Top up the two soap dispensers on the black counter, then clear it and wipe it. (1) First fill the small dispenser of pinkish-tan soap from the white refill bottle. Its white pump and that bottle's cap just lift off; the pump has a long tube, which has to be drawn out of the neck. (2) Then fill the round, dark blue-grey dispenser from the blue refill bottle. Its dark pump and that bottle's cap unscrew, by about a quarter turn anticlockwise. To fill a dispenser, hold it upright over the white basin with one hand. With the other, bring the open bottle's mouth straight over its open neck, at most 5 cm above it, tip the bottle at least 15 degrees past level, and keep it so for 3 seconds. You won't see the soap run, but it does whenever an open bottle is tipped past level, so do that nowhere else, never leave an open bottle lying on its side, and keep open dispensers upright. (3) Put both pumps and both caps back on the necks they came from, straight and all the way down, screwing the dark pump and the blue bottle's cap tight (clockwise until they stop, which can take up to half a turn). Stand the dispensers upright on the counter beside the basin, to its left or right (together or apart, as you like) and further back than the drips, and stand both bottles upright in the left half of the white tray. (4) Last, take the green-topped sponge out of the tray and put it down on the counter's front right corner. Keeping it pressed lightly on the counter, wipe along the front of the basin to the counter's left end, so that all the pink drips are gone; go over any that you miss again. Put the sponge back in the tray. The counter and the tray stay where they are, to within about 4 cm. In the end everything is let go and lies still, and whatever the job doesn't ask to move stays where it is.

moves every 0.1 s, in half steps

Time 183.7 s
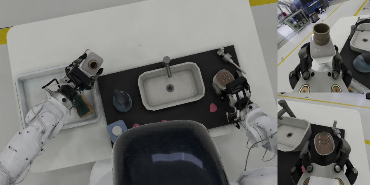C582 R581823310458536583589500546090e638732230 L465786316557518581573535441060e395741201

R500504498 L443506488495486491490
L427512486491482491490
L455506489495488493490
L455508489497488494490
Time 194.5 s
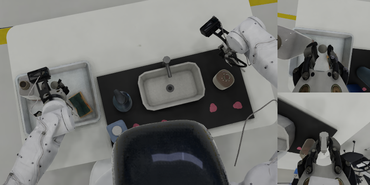C582 R584820334498599510574495567031e620731263 L424815302477573564594500534030e406752191

R490468501521504514490e544476466 L479438466517502506490
R492468501521504512490 L481438468517502506490
R490468503521504512490 L479440468517500506490e499480434
R488468499523504514490 L479438466517500506490e505480430
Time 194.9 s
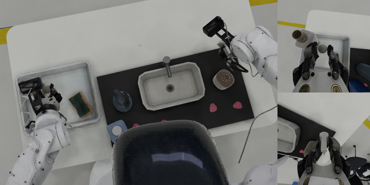C582 R581814334489596526577492563031e628727256 L420803296475563573594500533030e403747179

R492470501521504514490 L479442468517498506490
R490470499521506514490 L468446475519500508490
R488466501523506514490 L456448479519500508490
R490470497519504512490 L459458484515500506490e511480451
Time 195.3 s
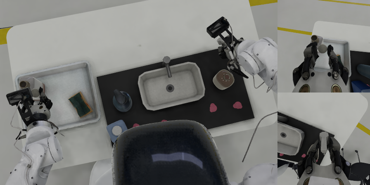C582 R579807335481589541580490559031e634723249 L414791292472551581594499533030e403742168

R490466499523506514490 L459464492514500505490e516488459
R486458503528506519490 L450468497515500506490
R484456500530506519490 L466480498510500505490
R484456498530508519490 L484498496
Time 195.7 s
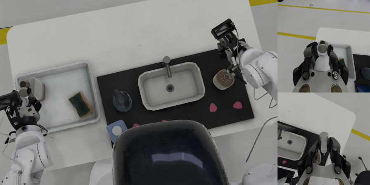C582 R575798336472575560585490552031e638719242 L407786292470544585594500533030e405739163

R484456496530508519490
R486454499530506519490
R484456498530506519490
R484458498530508519490
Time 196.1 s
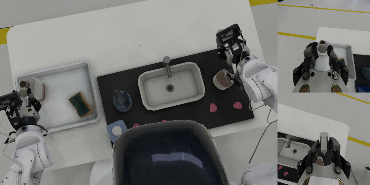C582 R572788337466554577589491545031e641716237 L406786291470544585594500533030e405739163

R490464485530508519490
R497468476528506519490
R511484451524506517490
R523494436525506515490
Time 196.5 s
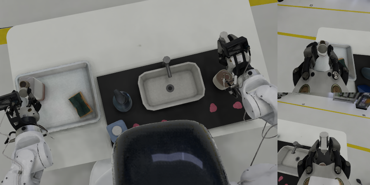C582 R572780332464530588592494539031e642714234 L406786291470544585594500533030e405739163

R525506438517504510490
R527508438513504509490
R526502440515504512490
R524508444511504509490
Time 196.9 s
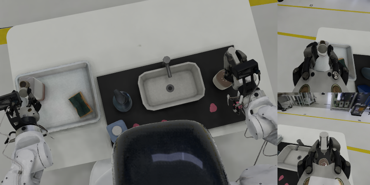C582 R577780320465516592593497536031e643711231 L406786291470544585594500533030e405740163

R519506456509504507490
R513504473506502503490 Le508506497
R512506477506502503490 Le508506497
R512500479508502503490
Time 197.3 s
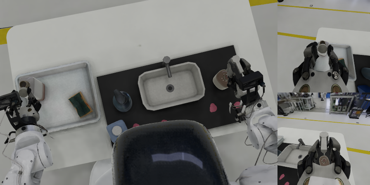C582 R579780314466509594594499534031e643711230 L406786292470544585594500533030e406740162

R510506479504502502490
R508502483504502502490
R508502485504502502490
R507502487504500502490
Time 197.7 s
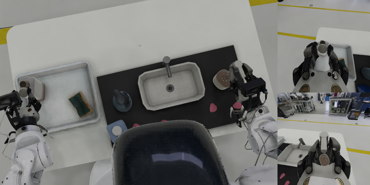C582 R581780311467506594594499533031e643712230 L406786292470544585594500533030e406740162

R507502487504500502490
R505502486
R501502490
hold
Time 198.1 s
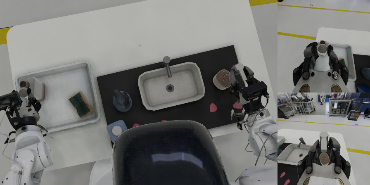C582 R582780309467504594594500533031e643712230 L406786292470544585594500533030e406740162

hold
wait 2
R502506498502500500490 L495504512486500495490
R500512498 L488510523473500489490
R500522498 L482498536475500493490
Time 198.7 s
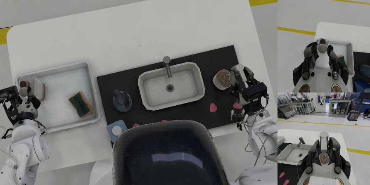C582 R582782309467503594594500533031e643713230 L405789293473556578594499533030e403740167

R498524498 L484500537479500494490
R498534500 L493506527488500497490
R498540500 L494508517496500500490
R498554500 L499510506
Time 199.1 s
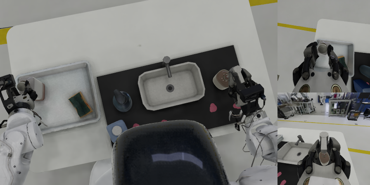C582 R582789309467503594594499533031e641719232 L403791298474563573594500534030e399741175

R498564500 L500504504
R498566498 L501502506
R500558498 L499502510
R498540500 L499502508
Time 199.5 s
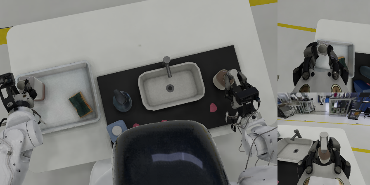C582 R582800309467503594594500533031e638728233 L403791299474563573594500533030e399741176

R498532500 L499502506498500500490
R498528500 L501502506496500498490e503508508
R498522500 L499500506e503508506
R498518500 L497500506492500497490
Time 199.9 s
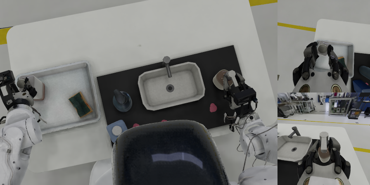C582 R582805309467503594594499533031e636732233 L403791300475565572594500533030e399742178

R500518500 L498502504488500497490
R500514498 L498502504492500497490
R500506498 L500502502492500497490
L500504502486500497490
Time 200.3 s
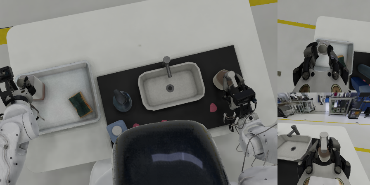C582 R582807309467503594594499533031e636734234 L403791301477570567594500533030e397741181

L498504502484500496490
L498504502486500495490
L498504502486500495490
L498506502486500497490
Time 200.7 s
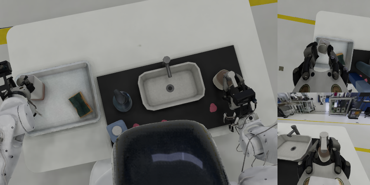C582 R582807309467503594594500533031e636734234 L403791301479577561594499534030e396740186

Re499506490 L498506500486500497490
Re499506490 L500508498485500494490
L500510498486500497490
L500514496488500497490
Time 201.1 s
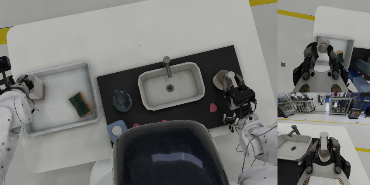C582 R582807308467503594594500533031e636734232 L403791302481582554594499533030e394740191

L501516490492500497490
L501518486494500499490
L501518486
L501518486e505506494
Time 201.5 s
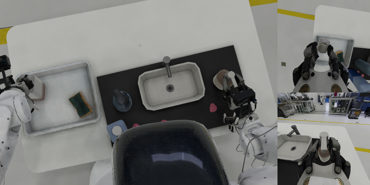C582 R582807308467503594594500533031e636734232 L402791302481583553594500533030e394739191

L503518486e505506494
L505518486494500497490
L505518486494500497490
L503518486
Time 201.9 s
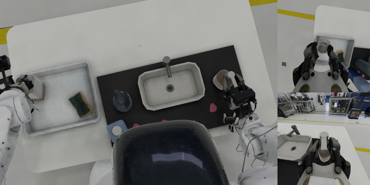C582 R582807308467503594594500533031e636734232 L402791302481583553594500533030e394740191

L503518488
L505518488
L505518488
L503518488
L503518488
L503518488
L503518488
R500504500 L503508488
R500510500 L503500488
R500508500500502500522 L503490490
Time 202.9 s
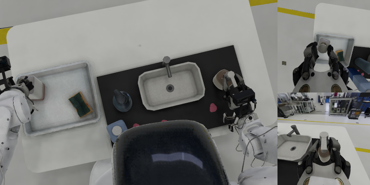C582 R582808309467503594594499533032e636735232 L403791300482584551594500533030e394739191

R500504500500502500522 L503478494500502500490
R509500471498498498519 L501476494512506501490
R518494442 L499484490520510504490
R518496448498498496500 L500498484512508503490
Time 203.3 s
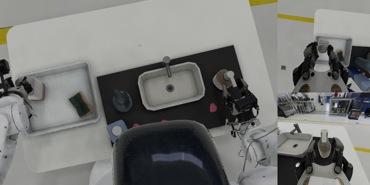C582 R584807302466503594594499534052e637733231 L403788299484579559596498529030e394738185

R512504447497490494500 L500500482514510503490
R511504437497484490500 L499496486522514504490
R515510431495486487500 L502502478520512502490
R511512433496482485500 L503504476520512502490
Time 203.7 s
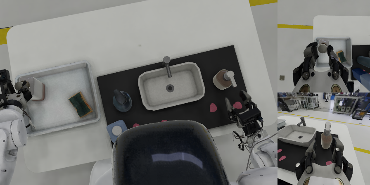C582 R585808290457508590590493544052e639728229 L403786297488569571598498519030e397736174

R508516428494478483500 L502502478524514505490
R510516439494482483500 L500504478520512502490
R491506455494478481500 L501504476522514502490
R468494464494472479500 L499500476530516505490
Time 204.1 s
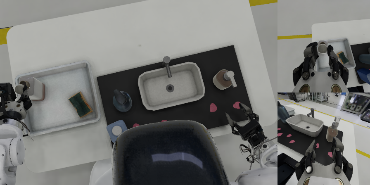C582 R584810279444518581579484559052e641722228 L404785294495554584600498507030e402735163

R453480489494474481500 L497508474524512505490
R443472510496476483500 L496510477516508502490
R446468520497480486500 L497502488512508501490
R445468522497482486500 L497502494506504501490
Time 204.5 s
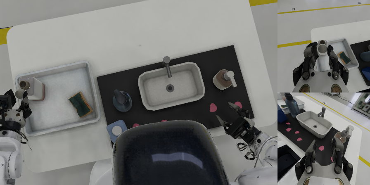C582 R573807279434530569566478572052e643714229 L404786290500544590600499500030e405734157

R440466520497480486500
R442466520499480488500
R441466522497480488500
R437466522497478486500
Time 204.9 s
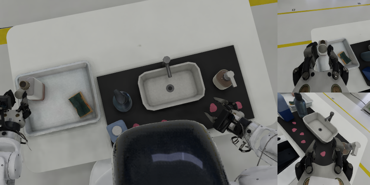C582 R561802282428540557551475582052e644709229 L404786290500543590600499500030e405734157

R441464522499480488500
R444466520499482488500
R440466520497480486500
R439466522497480488500
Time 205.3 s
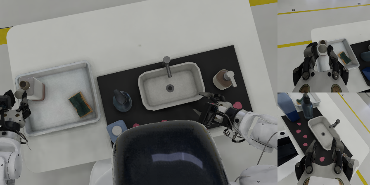C582 R549797285425549545536473589052e644708230 L404786290500543590600499500030e405734157

R439464524499480488500
R435464521499478486500
R437464522499480488500
R437464522499480490500
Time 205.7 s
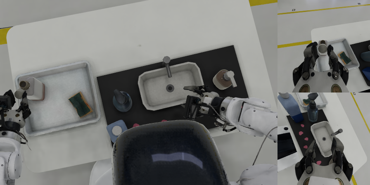C582 R537792288425559532519473594052e642713233 L404786290500543590600499500030e405734157

R433464521497478488500
R437464522499480488500
R435464521499480488500e468570539
R434470515496478485500e455580548
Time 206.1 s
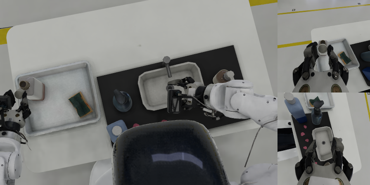C582 R525787290429568518500475597052e637724242 L404786290500543590600499500030e405734157

R440470514497482492500
R442480494497480490505
R438490475498476484505
R447492472497480490500
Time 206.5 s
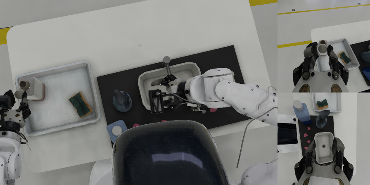C582 R514784288434575505483479596056e627735252 L404786290500543590600499500030e405734157

R451496467497482490500
R454508457496480485500
R449504452495478487500
R452506455495478487505
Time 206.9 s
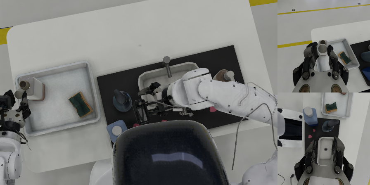C582 R505785280442582494468484594057e616740260 L404786290500543590600499500030e405734157

R449506450496476485505
R453504453496478485500
R454504457495480487500
R460506462495482487500
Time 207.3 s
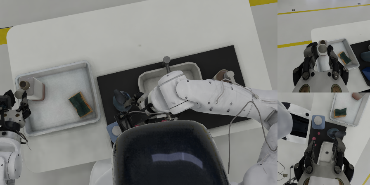C582 R496787270453586484454491588061e603743268 L404786290500543590600499500030e405734157

R464504464497484490500
R471504471499486492500
R482502482499492494500e477470532
R487502487498494496500e483462532
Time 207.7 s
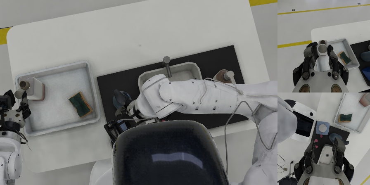C582 R491787265459588478446496584061e594742273 L404786290500543590600499500030e405734157

R489502491501494494500
R487502487498494496500
R489502489498494496500
R491502491498496496500e484472520
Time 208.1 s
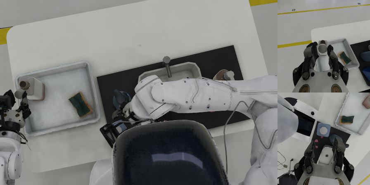C582 R489788263462589476443498582061e590739277 L404786290500543590600499500030e405734157

R489502489498496496500e484466522
R491502493500494496500
R493502493
R498500496
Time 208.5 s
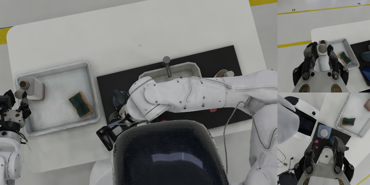C582 R487788261464590475441499580061e587735279 L404786290500543590600499500030e405734157

Re499488506
Re499488506
hold
hold
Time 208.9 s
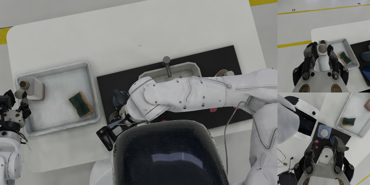C582 R487788261465590475440499580061e588734280 L404786290500543590600499500030e405734158

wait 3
R490518497495502508493 L500506516484500500490
R483536492488502515493 L499510532470500501490
R485548488489502511490 L502500542474502501490
R485548488491504509494 L502502538478502502490
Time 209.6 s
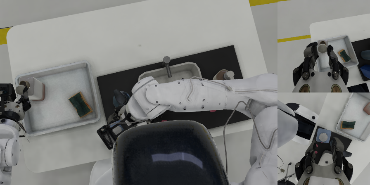C582 R484794260457585470442499581052e589738277 L404789295500559581600499501030e399734165

R487536487495502506500 L499508524486500501490
R491528487 L498506518494500501490
R493514493498500500460 L499510508
R496504498498500500460 L500504504
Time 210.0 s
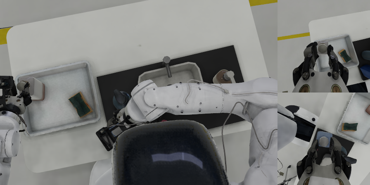C582 R482799258455584469443499582038e588742275 L404791298500563578600499501030e397735171

R500484500500498500463 L499502506
R500468498500498500469 L499500510
R496472502502500500469 L497498508
R496476504502500500469 L497498508
